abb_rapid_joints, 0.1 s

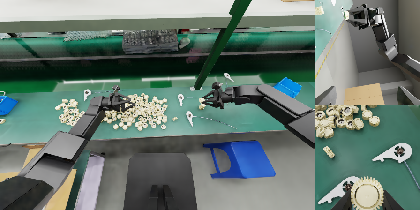R joints -28 51 44 -78 -39 52 19, 521 -241 163, 24 70 -67, 94 -33 -1, 30. L joints 12 -28 -20 70 125 -24 -83, 484 159 206, 1 -100 9, -14 8 99, 60. Torso joints 22. Base. Camera 218 24 641, 50 0 -87, 0 -100 0
T_ROB_R: MoveAbsJ [-28.1,50.7,43.6,-78.2,-39.5,52.3,19.5], vmax, fine, tool0;
T_ROB_R: g_MoveTo 30.0;
T_ROB_L: MoveAbsJ [11.7,-27.6,-20.0,70.3,125.0,-23.6,-82.9], vmax, fine, tool0;
T_ROB_L: g_MoveTo 59.5;
Set_torso [21.9];
Set_base [0.0,0.0,0.0];

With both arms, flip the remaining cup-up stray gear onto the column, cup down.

T_ROB_R: MoveAbsJ [-30.0,50.8,43.9,-76.7,-42.0,52.0,28.6], vmax, fine, tool0;
T_ROB_R: g_MoveTo 22.9;
T_ROB_L: MoveAbsJ [11.7,-27.6,-20.1,70.3,125.0,-23.6,-82.8], vmax, fine, tool0;
T_ROB_L: g_MoveTo 60.2;
